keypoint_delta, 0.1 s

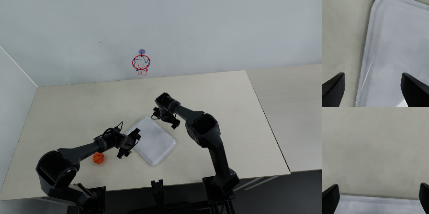R 20 928 489, 7 100 4, 78 -3 -62, 99. L -158 917 352, 18 96 23, 57 -29 77, 69. Camera 976, -1 84 54, 100 2 0

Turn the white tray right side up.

R513515510488499496476501470 L523512499506497506497502502
